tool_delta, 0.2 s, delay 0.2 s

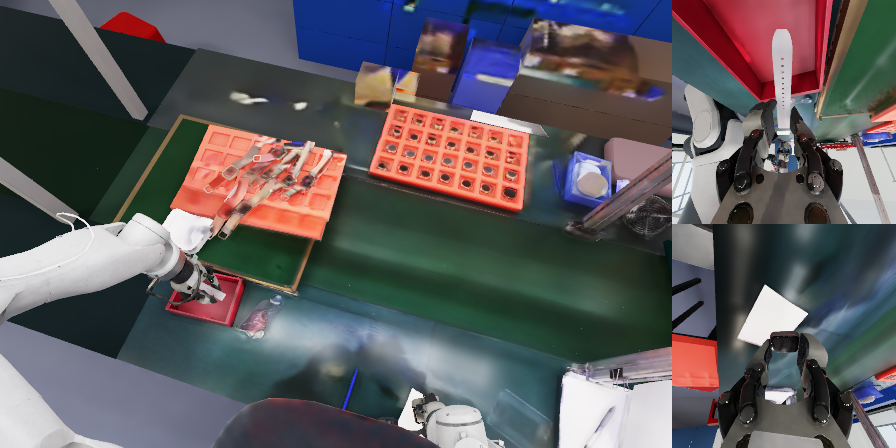R 200 934 -26, -3 99 14, -12 -14 98, 36. L -304 904 245, 34 93 -15, 47 -3 88, 16. Camera 1010, 0 90 43, 100 0 0

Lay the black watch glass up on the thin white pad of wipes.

R488486520510481495464 L516494509500506497484
